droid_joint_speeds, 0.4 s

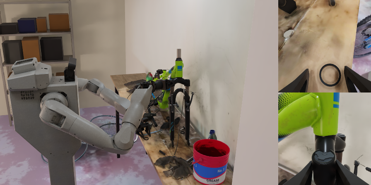R joints -62 -20 50 96 -52 -38 -32, 764 69 416, 93 36 -2, 35 -91 22, 35. L joints 66 56 -90 -101 60 16 20, 595 78 20, 32 -76 -57, -92 -38 -1, 55. Torso joints -240. Base. Camera 205 -1832 1067, 16 93 -34, 98 -17 0

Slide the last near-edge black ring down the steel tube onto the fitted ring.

[0.00, 0.00, 0.00, 0.00, 0.00, 0.00, 0.00, 0.69, -0.02, -0.02, -0.01, 0.03, -0.02, -0.06, 0.00, 0.38, 0.000, 0.000, 0.000, 0.000]
